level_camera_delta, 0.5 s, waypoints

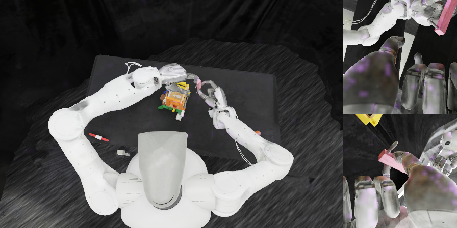R 142 1014 460, -88 5 48, -46 20 -86, 17, tips -42 -82 196, -41 -107 197, -24 -78 98, -3 -82 92, 18 -87 80. L 79 860 395, 63 77 -9, 57 -38 73, 37, tips -47 70 198, -46 116 198, -25 75 101, -5 78 96, 15 80 86. Camera 1288, -1 96 30, 100 1 0

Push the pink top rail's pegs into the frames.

R500492482502501506483r500500500 L506516512489497495503t501501500i500500500l500500500
